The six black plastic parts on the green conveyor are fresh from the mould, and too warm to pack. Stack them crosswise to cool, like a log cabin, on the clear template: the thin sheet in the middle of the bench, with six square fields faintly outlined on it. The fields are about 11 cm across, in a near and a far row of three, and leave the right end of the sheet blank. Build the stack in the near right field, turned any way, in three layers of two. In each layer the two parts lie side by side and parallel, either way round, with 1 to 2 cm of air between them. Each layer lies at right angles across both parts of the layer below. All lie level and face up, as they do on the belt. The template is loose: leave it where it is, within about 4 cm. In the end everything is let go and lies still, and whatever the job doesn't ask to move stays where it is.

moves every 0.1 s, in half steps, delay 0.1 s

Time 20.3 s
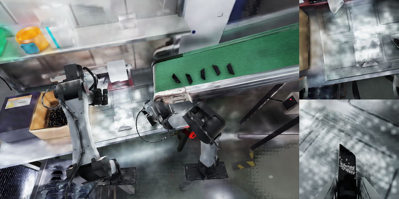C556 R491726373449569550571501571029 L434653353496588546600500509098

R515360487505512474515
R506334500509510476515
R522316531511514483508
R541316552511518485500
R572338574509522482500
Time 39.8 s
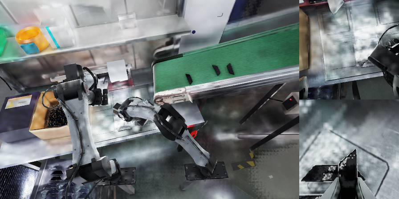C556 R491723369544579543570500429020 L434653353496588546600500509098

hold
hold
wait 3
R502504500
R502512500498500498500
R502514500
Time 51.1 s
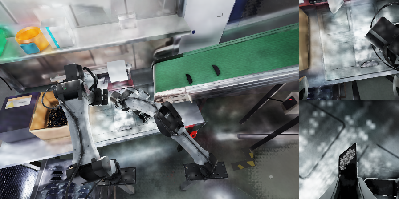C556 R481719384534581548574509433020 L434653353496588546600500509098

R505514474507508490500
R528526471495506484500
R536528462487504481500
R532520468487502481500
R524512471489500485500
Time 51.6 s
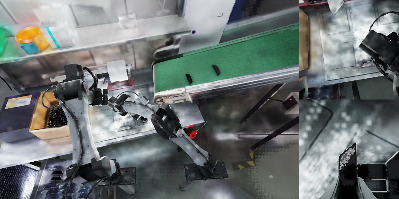C556 R482722378538580546571506430020 L434653353496588546600500509098

R513504479493500490500
R511504481495500490500
R511502481495500490500
R511502481495500490500
R511502485494500492500
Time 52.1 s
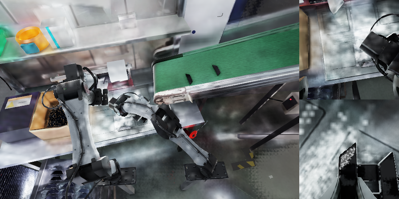C556 R483723377541580544571503429020 L434653353496588546600500509098

R505502488496498494500
R500502492
R496500496
hold
hold
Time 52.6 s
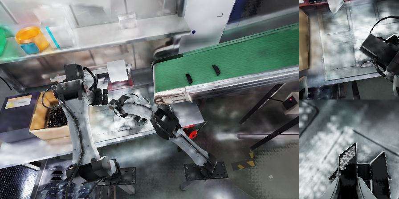C556 R484723375543579543571499429020 L434653353496588546600500509098

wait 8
R500506502
R502514500500500498500
R504516500498500496500
R504520498
R504516498498500496514
R502506500500500498509
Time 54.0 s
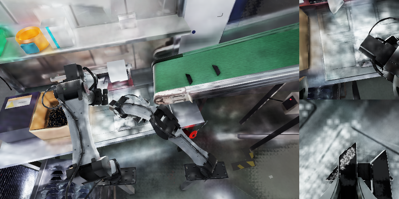C556 R485725375544579542571498430022 L434653353496588546600500509098

R500492502502500502500
R498484502
R492448506507500510500
R487414509513500519500
R489396511515480519500
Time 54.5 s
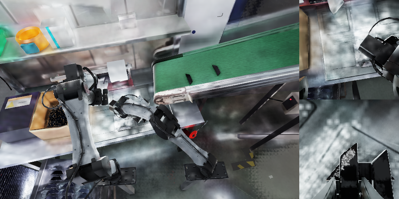C556 R484725375544579542571498429029 L434653353496588546600500509098

R489380511517460519500
R522368503514446507514
R542362498512438497514
R564362507509436488508
R577362518507438484500
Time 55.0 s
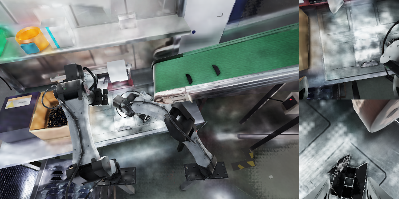C556 R490706372529580553586502449043 L434653353496588546600500509098

R588370539505438482500
R599382549503440480500
R601398560501438480500
R597408561501436482500
R598418569507436484500
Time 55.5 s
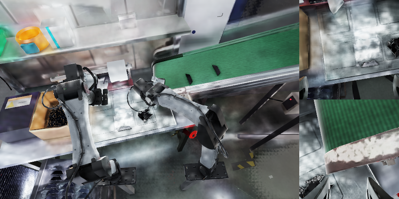C556 R511683379520578560598491480043 L434653353496588546600500509098

R600422573513436487500
R600430573519440487500
R598432573527444487500
R583440565529452488500
R571444556531458490500
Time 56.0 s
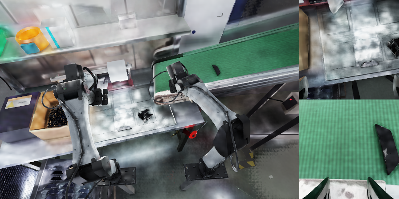C556 R538674392512575565598480506043 L434653353496588546600500509098

R548452545528468494500
R536460534526476495500
R513462523524482499500
R501462516522486503500
R491460514520490505500
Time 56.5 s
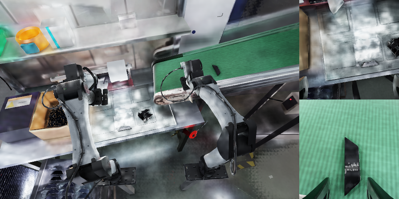C556 R549673397508571570594472517043 L434653353496588546600500509098

R493460512520494507500
R495462510518496509500
R495462510518496509500
R495466510516498507500
R495476510512498505500
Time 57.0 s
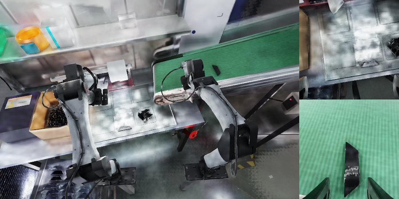C556 R549670398505568573594473519043 L434653353496588546600500509098

R496490508508498502500
R498500504
hold
hold
hold
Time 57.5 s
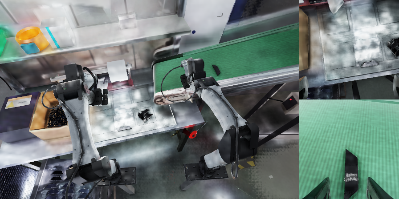C556 R548668399503565576595473519043 L434653353496588546600500509098

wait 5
R505510510496504500500
R509518521494506500500
R513534525494506500500
R515550527492506498500
R511550521494504500500
R507550514
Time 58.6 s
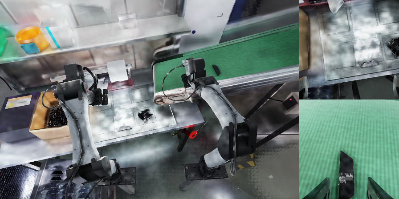C556 R550671401505566575595473517043 L434653353496588546600500509098

R505548510
R503544512
R503546510
R504548506494500500500
R502542504494500498470
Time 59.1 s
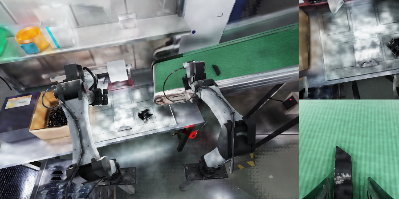C556 R552676402506566575595474515043 L434653353496588546600500509098

R498532506494500498470
R500532502492500498485
R500532502492500498493
R500532502492500498493
R500532502492500498493
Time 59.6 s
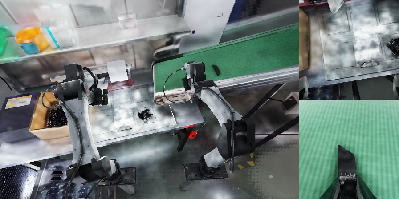C556 R552677402506565576595474515021 L434653353496588546600500509098

R500518496494500500490
R503502490496500500490
R503482484502500500504
R503462480508500502500
R477458473508494506490
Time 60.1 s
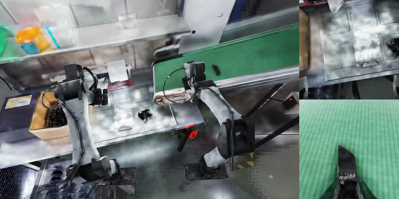C556 R552677403506565576595474515021 L434653353496588546600500509098

R450454469510488509490
R414460461509480513504
R384470454509472517500
R367480443507466520500
R359482438509464523490
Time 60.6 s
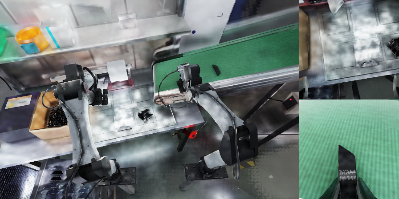C556 R540674397496563577594476525021 L434653353496588546600500509098

R355486436511464525490
R355488434511462527504
R359498434510464529500
R361504434510464529500
R367522441508464528490
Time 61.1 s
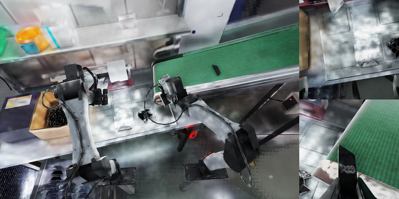C556 R513681383471563572586484549020 L434653353496588546600500509098

R371534447506464528490
R388562464500468528504
R401588477495468524500
R426590496493474524500
R437578509497478524490
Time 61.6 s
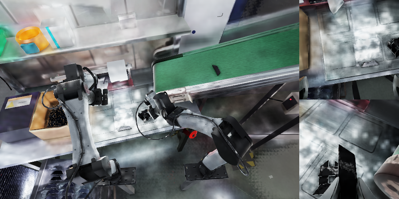C556 R494701373452564560574493567020 L434653353496588546600500509098

R445546515503482524504
R449524517507486524500
R459502520509490523500
R469496516511494519500
R495510512504502506500
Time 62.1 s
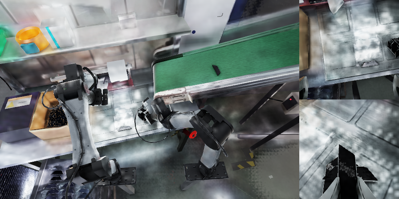C556 R487717373443563552568501573020 L434653353496588546600500509098

R520528509498508496500
R520522509496508494500
R512510509498506498500
R502498506
R500494504
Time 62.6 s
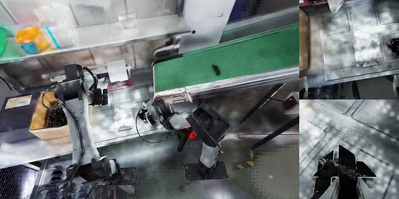C556 R489722374445565553570501572020 L434653353496588546600500509098

R500494504
R500494504
R498494504
R498494504
R498494504
R498494502
R498494502
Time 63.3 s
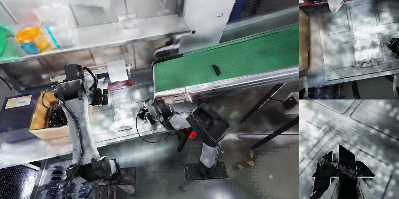C556 R490722374445565553570501571020 L434653353496588546600500509098

R498494502
R498494502
R498494502
R498496502
R498496502
R498496502
R498496502
R498496502
R498496502
R498496502
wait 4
R500506498498500498500
R502514498
R502518496496500496500
R502522496
R502520496496500496514
R502520496496500496509
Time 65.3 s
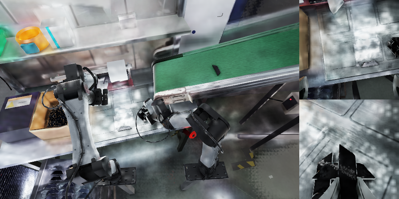C556 R489721374445564553570501571022 L434653353496588546600500509098

R502510498498500498500
R500500498500500500500
R496466504508500504500
R494430508513500511500
R519426479502502496500
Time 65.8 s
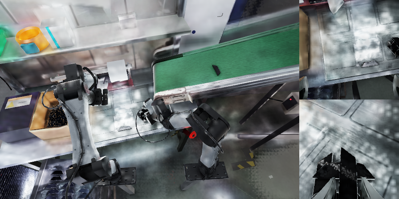C556 R489720374445564554570501571029 L434653353496588546600500509098

R547438448489506477500
R573434440482508469514
R589428443480510467514
R606424464482512469508
R619422480484516469500
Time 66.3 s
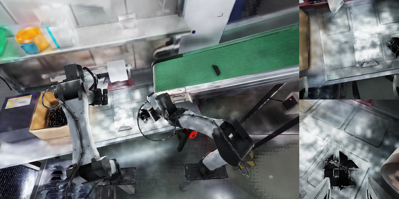C556 R497698370450565557573497568043 L434653353496588546600500509098

R632432505484520469500
R633438515484520471500
R633446525483520473500
R631448531485520475500
R626452537485518479500
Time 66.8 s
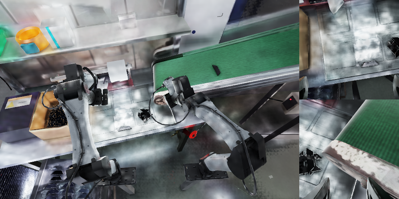C556 R522676377469571563584490553043 L434653353496588546600500509098

R622458543487518481500
R622472549485518481500
R619480550485516483500
R619482552487516485500
R621482555489516487500
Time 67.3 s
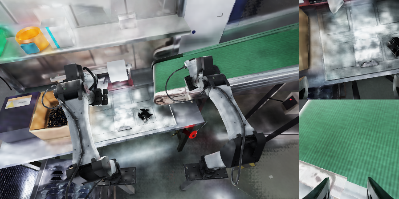C556 R550662391490573568592482534043 L434653353496588546600500509098

R621488551491514487500
R619492550493514490500
R604502542490512491500
R590508539492508494500
R563516529492504496500
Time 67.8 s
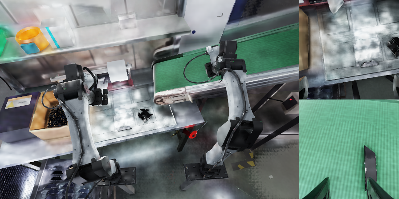C556 R577655402507573568595475518043 L434653353496588546600500509098

R547520521492502498500
R519520513492498500500
R506518506494496500500
R496518504494494502500
R494520502494494502500
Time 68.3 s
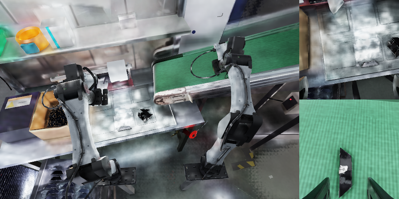C556 R585655406511573567595473514043 L434653353496588546600500509098

R494520502494496502500
R494518502494496502500
R496518502494496502500
R496516502494496502500
R498510502
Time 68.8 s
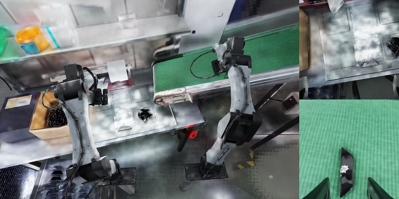C556 R585656406510575566595473516043 L434653353496588546600500509098

hold
hold
R500494500
R502496500
hold
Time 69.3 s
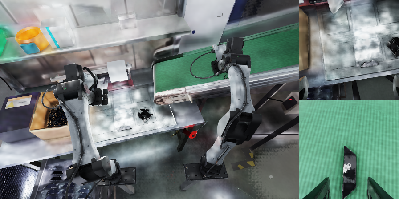C556 R585658406509576565595474517043 L434653353496588546600500509098

hold
R506506508500506498500
R511516517498510498500
R515534521498510498500
R517546521496508498500
R515546515498508498500
R513544511498506498500
R516540509500506498500
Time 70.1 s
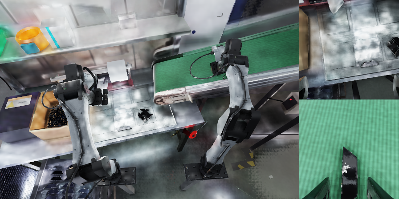C556 R586663408510577563595474517043 L434653353496588546600500509098

R516534509502506498500
R516534507500506498500
R514532503
R512526501498504498470
R510526495496504500470
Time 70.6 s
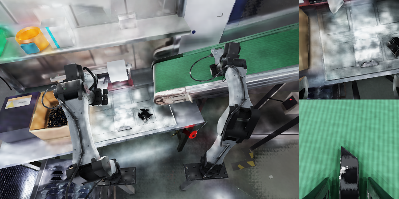C556 R587667410511576564595474515036 L434653353496588546600500509098

R511526489494504500484
R509526488494504500494
R509526488492506500494
R509528488492506500494
R509514484494506498504
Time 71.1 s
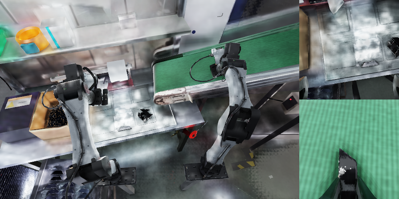C556 R587667410510575565595474515020 L434653353496588546600500509098

R507498480498504498500
R505480476502504496500
R504460470506504496500
R476458467506502500500
R446456469508498502500
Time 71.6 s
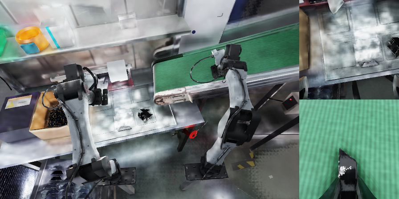C556 R588667408512575565595473514020 L434653353496588546600500509098

R402460469510490507500
R368464467512484509500
R344474462511478513500
R340478455513476515500
R342482453515476515500
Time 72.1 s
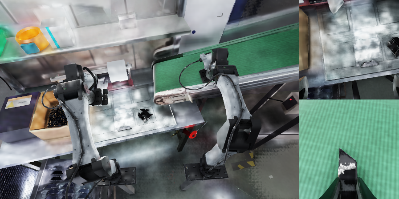C556 R568666400503576565594477523020 L434653353496588546600500509098

R342482455517476517500
R340484459519474519500
R340488461521474521500
R342496461521474521500
R342500461519474523500
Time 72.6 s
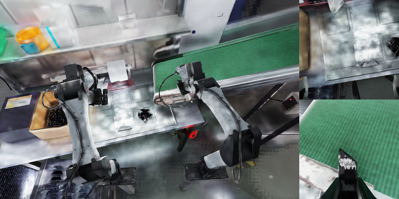C556 R536673387483576563589484543020 L434653353496588546600500509098

R342506465519474525500
R344510468517476527500
R347524470513476527500
R349538472509478526500
R355564474505478524500
